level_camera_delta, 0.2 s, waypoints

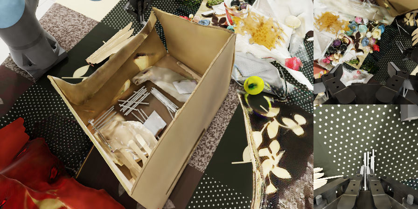R -61 582 660, 0 100 0, 76 0 65, 3. L 173 285 658, 1 100 -3, -99 0 -12, 85. Camera 615, 0 89 45, 100 0 0

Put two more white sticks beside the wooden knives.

R500508500500501500497 L500500500
